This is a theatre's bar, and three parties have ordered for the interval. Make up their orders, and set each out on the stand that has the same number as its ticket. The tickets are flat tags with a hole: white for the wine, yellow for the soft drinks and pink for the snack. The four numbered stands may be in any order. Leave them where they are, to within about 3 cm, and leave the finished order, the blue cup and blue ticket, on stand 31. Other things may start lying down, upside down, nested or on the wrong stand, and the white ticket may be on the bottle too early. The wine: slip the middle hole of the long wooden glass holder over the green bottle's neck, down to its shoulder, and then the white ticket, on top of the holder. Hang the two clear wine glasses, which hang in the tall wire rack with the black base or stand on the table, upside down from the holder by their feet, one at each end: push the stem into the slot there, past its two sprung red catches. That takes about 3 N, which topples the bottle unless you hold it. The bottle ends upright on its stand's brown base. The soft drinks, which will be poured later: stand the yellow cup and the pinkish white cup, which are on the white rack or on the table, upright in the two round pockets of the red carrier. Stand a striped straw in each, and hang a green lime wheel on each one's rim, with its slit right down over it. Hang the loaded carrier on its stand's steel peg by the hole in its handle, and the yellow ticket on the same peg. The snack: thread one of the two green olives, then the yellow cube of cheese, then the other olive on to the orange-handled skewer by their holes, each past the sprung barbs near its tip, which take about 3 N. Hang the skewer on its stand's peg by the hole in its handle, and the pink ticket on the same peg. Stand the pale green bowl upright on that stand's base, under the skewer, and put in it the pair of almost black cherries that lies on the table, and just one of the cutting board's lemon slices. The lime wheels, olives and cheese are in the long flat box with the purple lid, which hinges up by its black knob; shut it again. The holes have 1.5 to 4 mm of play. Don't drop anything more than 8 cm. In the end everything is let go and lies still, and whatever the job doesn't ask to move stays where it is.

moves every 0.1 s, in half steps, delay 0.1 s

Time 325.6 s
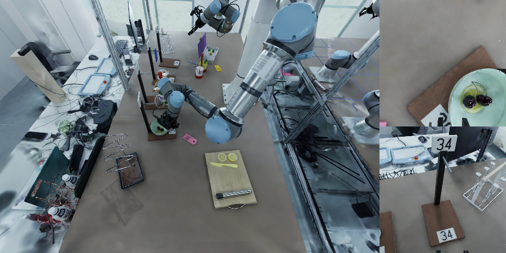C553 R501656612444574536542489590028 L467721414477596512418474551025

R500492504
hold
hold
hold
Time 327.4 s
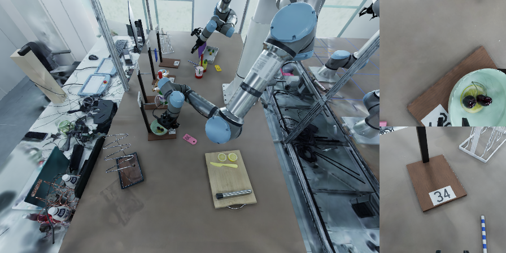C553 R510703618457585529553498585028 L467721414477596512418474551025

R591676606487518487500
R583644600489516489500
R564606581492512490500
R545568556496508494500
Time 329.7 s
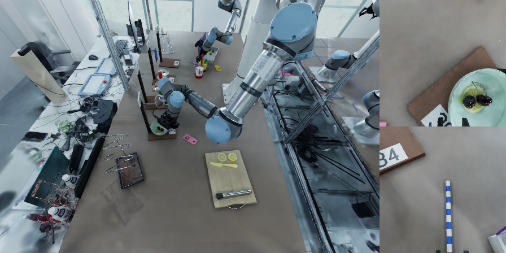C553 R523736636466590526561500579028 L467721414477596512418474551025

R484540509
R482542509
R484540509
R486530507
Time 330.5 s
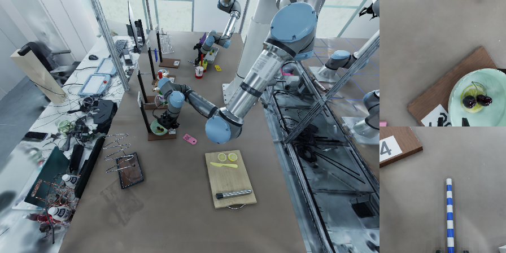C553 R521743638466590526561500579028 L467721414477596512418474551025

hold
R500500500500500500489
R500500500500500500493
R500500500500500500493
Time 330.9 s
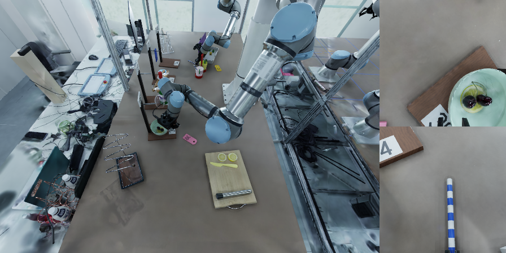C553 R520744638466591526561500579007 L467721414477596512418474551025

R500500500500500500493
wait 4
R502476500
R502454500
R502414500
R502380502
R502354502
R502338502
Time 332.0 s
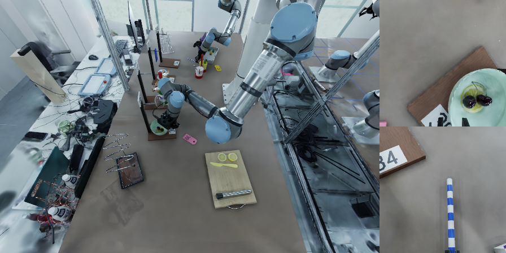C553 R520735638466591526561500579007 L467721414477596512418474551025

R502330502
R502326502
R502344502
R502364502
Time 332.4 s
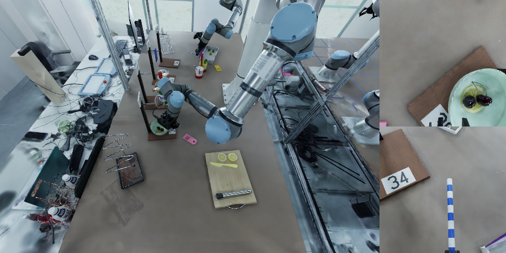C553 R520713638466591526561500579007 L467721414477596512418474551025

R504404502
R504438502
R504466502
R502482502
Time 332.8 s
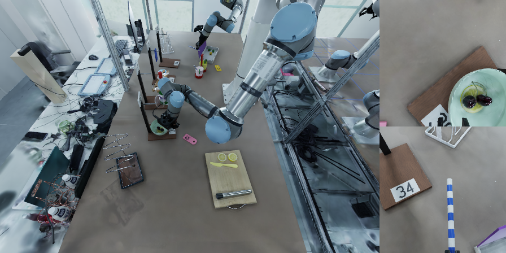C553 R520702638466591526561500579007 L467721414477596512418474551025

R502490502
R502494502
hold
hold
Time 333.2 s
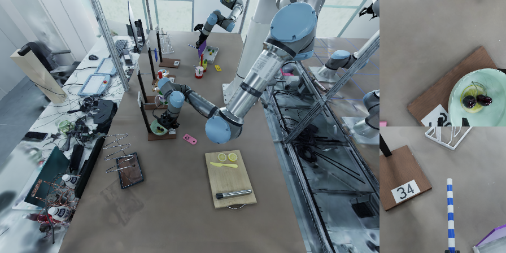C553 R520701638466591526561500579007 L467721414477596512418474551025

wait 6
R500502500502498500493
R502502498506490498493
R504500496510480496493
R508500494518466491493
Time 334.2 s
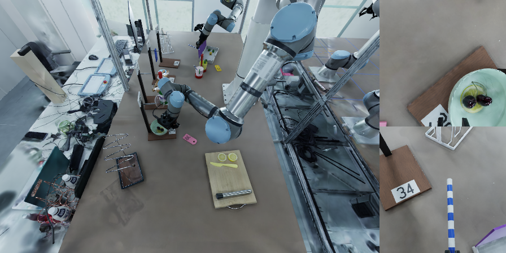C553 R521701638466590526560499580007 L467721414477596512418474551025

R509498490523454487493
R513496487531442484493
R515494485537430480493
R517494483541422478493
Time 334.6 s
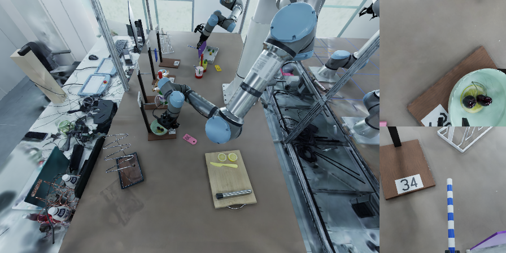C553 R522701638466589529545489589007 L467721414477596512418474551025

R519492481545414476493
R521490481547410474493
R521490481549410474493
R521488481549410472493
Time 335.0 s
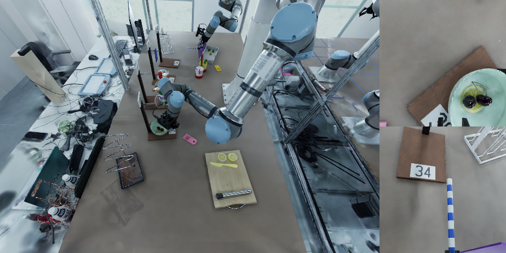C553 R524701636464587533510469594007 L467721414477596512418474551025

R519488481547414472493
R519488481545418474493
R517488483541426476493
R513488485537434478493
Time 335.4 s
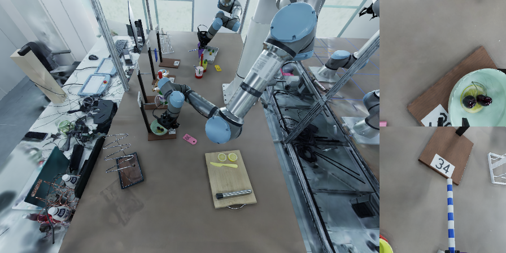C553 R526700634461585536473452583007 L467721414477596512418474551025

R511488487531446482493
R507490490521462487493
R506492492514476491493
R504494494508486496493
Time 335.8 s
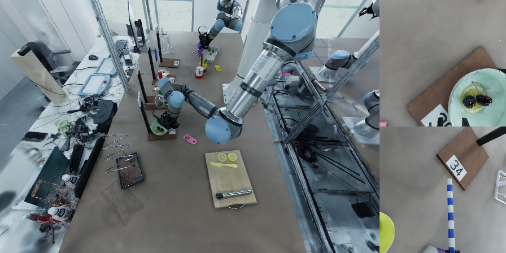C553 R528699632459583538451444567007 L467721414477596512418474551025

R502496496504492498493
R500496498
hold
hold
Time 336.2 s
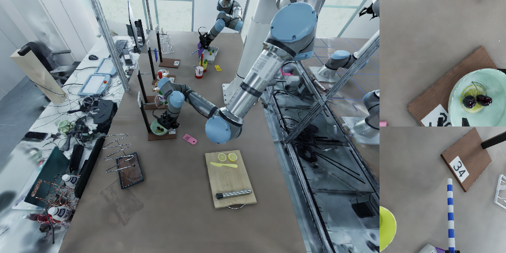C553 R528699632458582539447444563007 L467721414477596512418474551025

hold
R500498500500498500493
R502498498506492496493
R504498498512482493493
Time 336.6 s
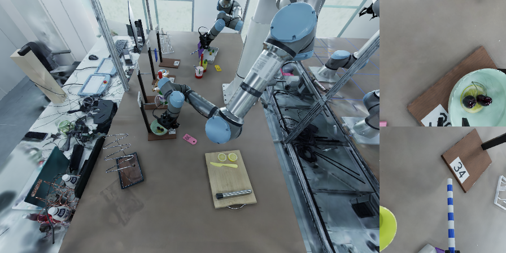C553 R528698632458582538446444563007 L467721414477596512418474551025

R508496494519470489493
R509494490527456485493
R511492487535444478493
R513490483541432474493
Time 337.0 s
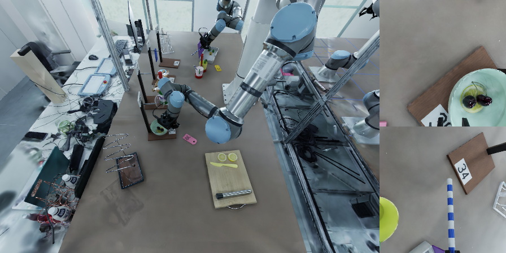C553 R529698631457581539437442552007 L467721414477596512418474551025

R515488481547424472493
R517486479551418469493
R517486479554414467493
R517484477556414467493
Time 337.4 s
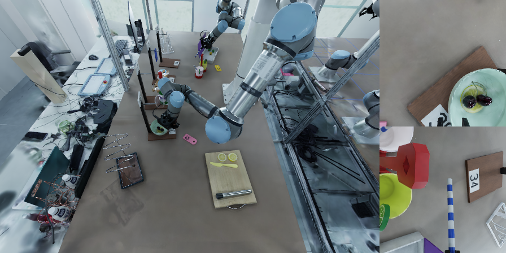C553 R531696629454579541420443519007 L467721414477596512418474551025

R517484477558414467493
R517484477556418467493
R515484477555422469493
R515486479549430472493
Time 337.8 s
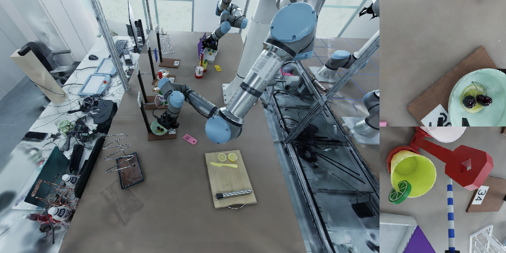C553 R533694627450576542414456476007 L467721414477596512418474551025

R513486481543438476493
R509490486535450480493
R507492488525464487493
R504496492518476491493
